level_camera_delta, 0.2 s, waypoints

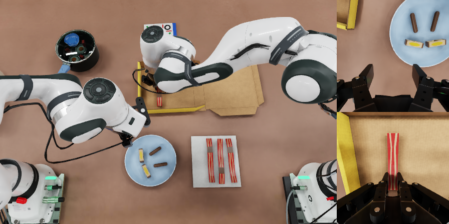R -54 1005 507, 1 100 -1, 100 -1 4, 19. L -159 878 263, 1 100 1, 31 0 -95, 65. Camera 1032, -1 93 36, 100 1 0

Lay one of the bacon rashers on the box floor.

R493506504501500501481 L498500504500500502499
